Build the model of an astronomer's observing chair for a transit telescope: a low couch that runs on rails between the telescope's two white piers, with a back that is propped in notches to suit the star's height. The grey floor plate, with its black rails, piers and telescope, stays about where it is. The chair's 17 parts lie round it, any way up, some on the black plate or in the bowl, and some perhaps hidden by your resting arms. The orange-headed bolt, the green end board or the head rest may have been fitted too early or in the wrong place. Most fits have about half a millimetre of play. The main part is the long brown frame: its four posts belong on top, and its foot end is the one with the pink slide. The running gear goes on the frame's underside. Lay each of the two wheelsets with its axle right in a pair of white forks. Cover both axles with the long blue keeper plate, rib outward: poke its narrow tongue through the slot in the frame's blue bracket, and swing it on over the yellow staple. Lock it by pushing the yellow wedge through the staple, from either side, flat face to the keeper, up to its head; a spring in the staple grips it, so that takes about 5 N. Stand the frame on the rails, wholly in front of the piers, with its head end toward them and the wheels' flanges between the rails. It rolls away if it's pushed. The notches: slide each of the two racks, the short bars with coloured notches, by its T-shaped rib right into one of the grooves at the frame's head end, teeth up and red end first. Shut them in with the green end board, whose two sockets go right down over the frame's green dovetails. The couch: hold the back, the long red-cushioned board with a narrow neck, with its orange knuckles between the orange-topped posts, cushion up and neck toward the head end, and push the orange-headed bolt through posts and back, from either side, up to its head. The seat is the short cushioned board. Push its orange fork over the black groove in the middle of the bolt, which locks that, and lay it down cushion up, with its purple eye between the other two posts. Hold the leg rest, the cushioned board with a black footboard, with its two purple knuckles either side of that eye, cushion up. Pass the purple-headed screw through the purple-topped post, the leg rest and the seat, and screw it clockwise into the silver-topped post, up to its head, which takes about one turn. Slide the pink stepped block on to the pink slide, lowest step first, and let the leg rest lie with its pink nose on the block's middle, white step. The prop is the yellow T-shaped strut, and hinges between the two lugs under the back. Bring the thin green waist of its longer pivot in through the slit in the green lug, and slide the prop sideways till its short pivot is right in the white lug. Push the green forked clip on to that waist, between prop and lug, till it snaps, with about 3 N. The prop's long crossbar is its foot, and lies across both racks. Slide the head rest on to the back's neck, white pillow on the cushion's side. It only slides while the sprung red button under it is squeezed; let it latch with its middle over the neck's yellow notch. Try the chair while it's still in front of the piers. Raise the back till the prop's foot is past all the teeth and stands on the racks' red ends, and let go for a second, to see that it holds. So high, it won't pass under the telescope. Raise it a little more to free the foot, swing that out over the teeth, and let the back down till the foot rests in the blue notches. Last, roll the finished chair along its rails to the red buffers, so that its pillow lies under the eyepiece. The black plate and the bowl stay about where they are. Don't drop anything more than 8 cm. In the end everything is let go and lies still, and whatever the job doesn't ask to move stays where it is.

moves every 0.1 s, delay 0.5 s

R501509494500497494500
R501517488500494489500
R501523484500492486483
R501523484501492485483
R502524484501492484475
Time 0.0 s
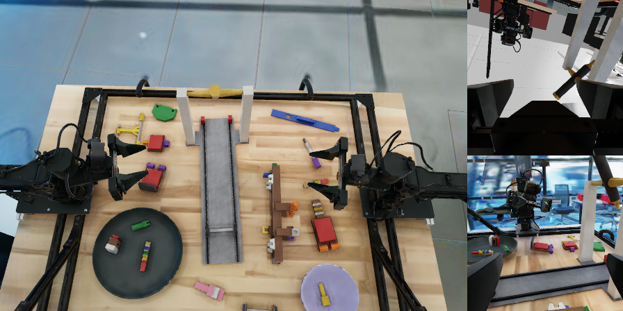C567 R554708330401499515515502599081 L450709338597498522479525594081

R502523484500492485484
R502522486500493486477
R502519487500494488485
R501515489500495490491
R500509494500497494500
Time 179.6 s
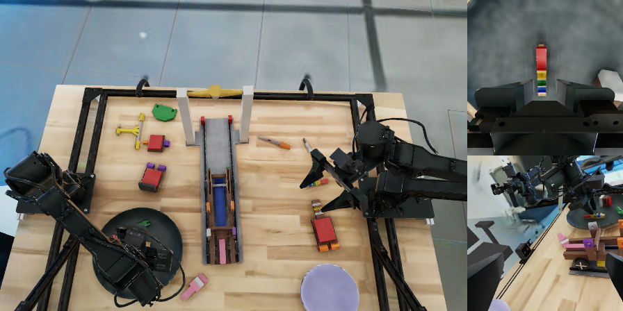C567 R552699307418521446456538581079 L443751283502597524401499512028

L500505501
L500503501501500501472
L500501500501500501472
L500500500500500500485
L501500500500500500490
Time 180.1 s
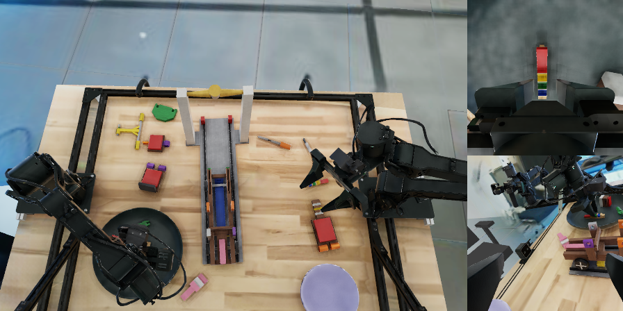C567 R552699307418521446456538581079 L443754284502597524401499512028

L500500500500500500490
L500500500500500500490
hold
hold
hold
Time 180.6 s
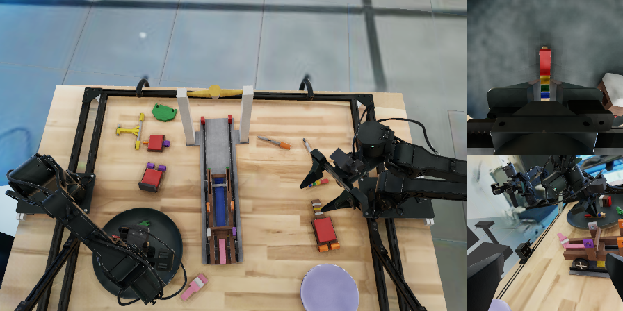C567 R552699307418521446456538581079 L443755284501597525401498512011

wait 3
R498503501501501501500 L502494501
R496506501502502500500 L504489503499499499490
R494507501502502500500 L505486504
R494507501502502500500 L505486504
R494507501502502501500 L504486504500499500490
R494507501 L505485504
R495505502501502500500 L504488504
R496505501502502500495 L506491506
R495506500502502500495 L508493508499499500490
R495506501502502501500 L510492509
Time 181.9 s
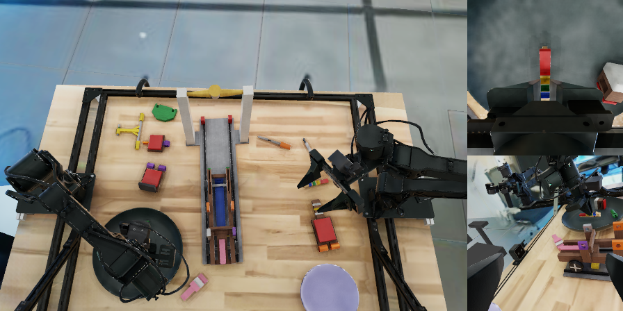C567 R550702307416521449458534584079 L445749286501597524401499511011

R495506502 L509493510499499500490
R495506501501502500500 L509493510
R494506501502502500500 L509492509500498500490
R494507501 L510492509
R496505501501501500500 L506495506
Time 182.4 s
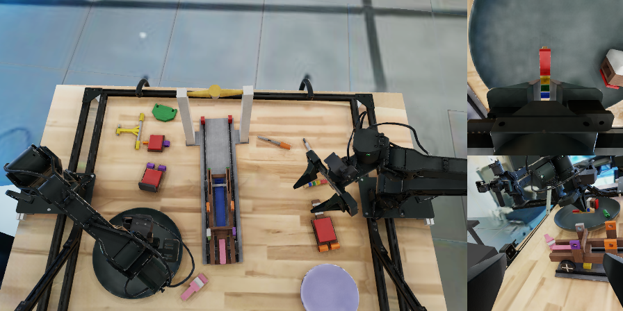C567 R547704308414522453461531586075 L448744289501597523400499509011

R497505500501501500493 L506497507
R496505500502502500493 L508496509
R495506501 L509495512500499499490
R495507501502502500500 L509496512
R495507500502502501500 L510496511
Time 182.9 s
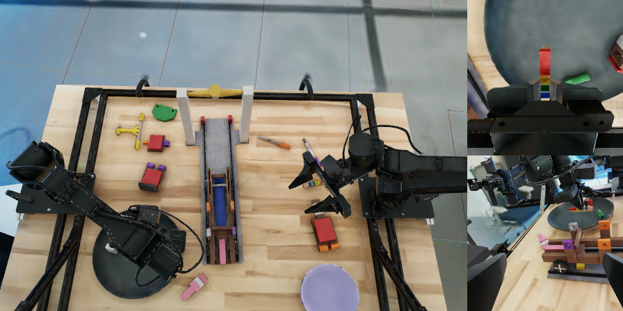C567 R545708309414523455463530588075 L453741293500597523400499507011

R495506501 L510495511
R495506501501502500500 L509496511499499500490
R496504500 L506497508
R496504500501501500493 L506498509
R496506502502502500493 L508497510
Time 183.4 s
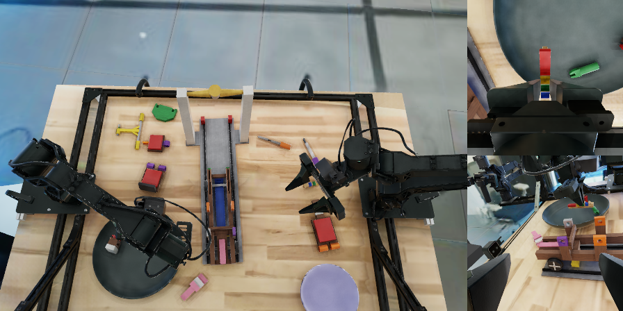C567 R542711309412524459466527590068 L457739298501597523400499507011

R495506501502502500495 L509497513
R495506501502502501500 L508497512500499500490
R495506501502502501500 L508497512
R495507501 L508497513
R495506501501502500500 L508498513500499499490
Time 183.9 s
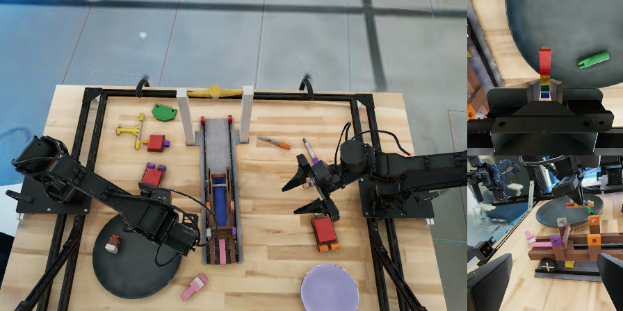C567 R540713309411525462468525591062 L461738303500598522400499505011

R497505500 L507498509
R496505500501502500493 L507498509
R495505501502502500493 L507498510
R495506501 L507499513
R495506501502502500500 L507499513500499500490
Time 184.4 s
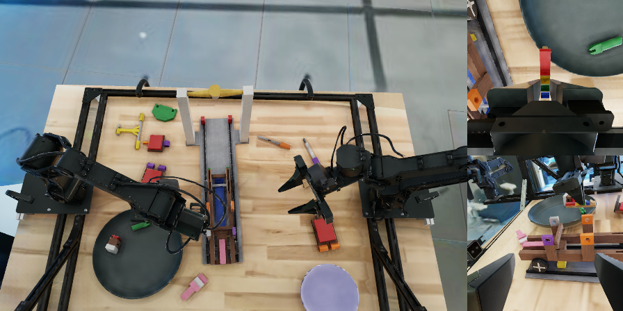C567 R538716310410525465470522593062 L464737309500598522400499504011

R495506501 L508499513
R495506501502502501500 L508498513
R495507501 L507498513
R497505501501502500500 L506499509
R496504502501502500493 L506500509501499499490
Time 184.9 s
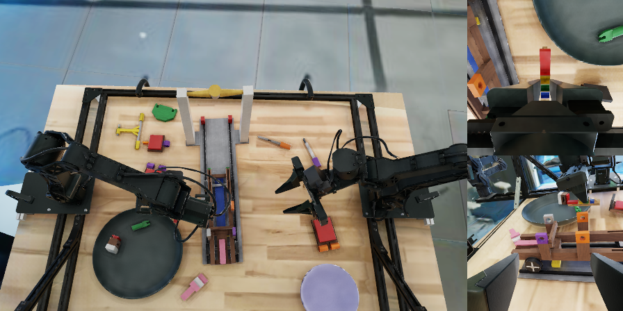C567 R535718310409526469473520594055 L468736314500598522400499504011

R496506501502502500493 L506500512
R495506501502502500495 L506499514
R495507500 L507499514
R495507501502502500500 L507499513
R495505501 L507500513500499500490
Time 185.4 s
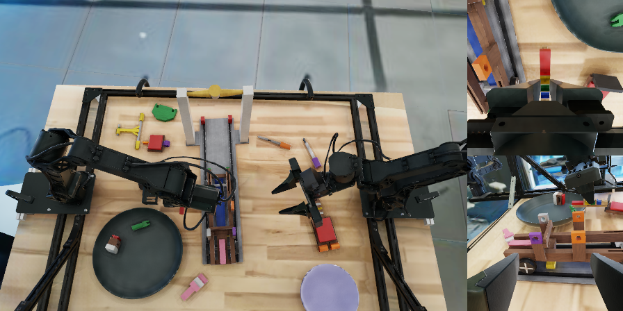C567 R533721311407526473476517596053 L471736319500598522400500503011

R495506501502502500500 L507500513
R497505500 L505499509
R497505500501501500493 L505500510
R495505502501502501493 L505501512
R495506501502502501500 L506500514500499500490
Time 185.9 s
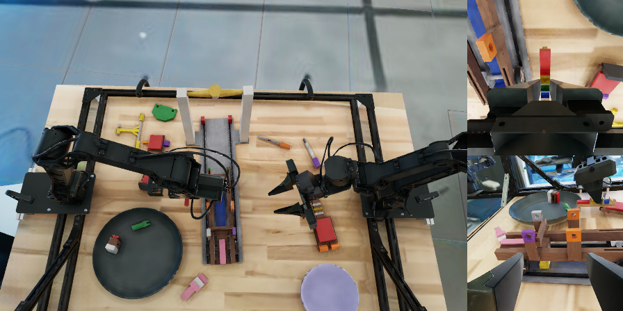C567 R531724312407526476479514597048 L474736326500598522400500502011

R495506501502502500500 L507500513
R496507501502502500500 L506500514
R495506501 L506500514
R495505500501502501500 L506500513500499499490
R496504500 L504500509
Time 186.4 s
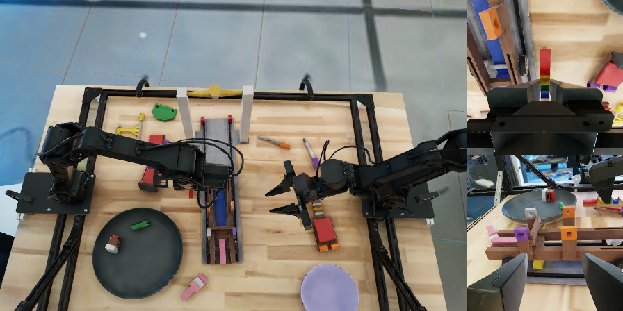C567 R528726312406526479482511598042 L477736332500598522400500501011

R496504500502502500500 L504501510
R495505501 L505501513
R495506501502502500500 L505501514500499500490
R495505502 L505501514
R495505501502502501500 L506502514
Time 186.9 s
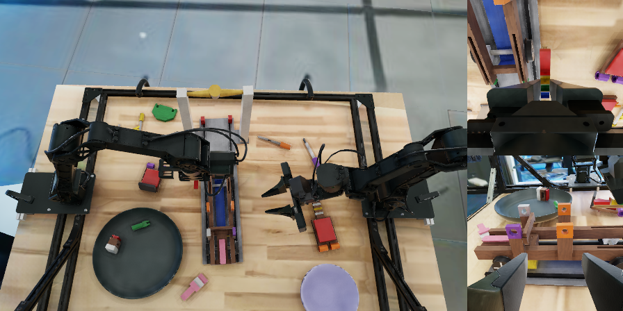C567 R526729312405526483485509598042 L480737338500598522400501499011

R494505501 L506502513501500500490
R495505500502502500500 L504501513
R496504501 L503501510
R497504501 L503502509500499499490
R497504501501501500500 L504503508
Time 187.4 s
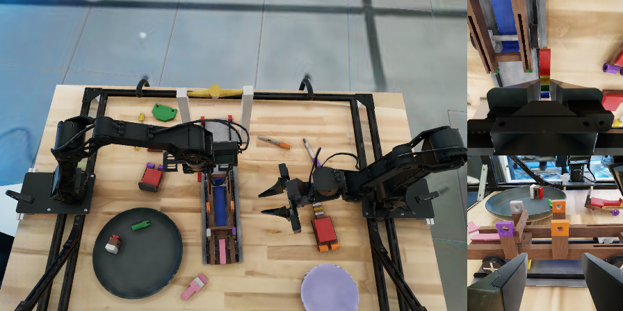C567 R524732313405527486487506599042 L482737345500598522400500499011

R497503500 L504503508500498500490
R497504500501501500500 L503503508
R497504500 L503502507
R498504500501501500500 L502502507501499500490
R498502500 L502502506
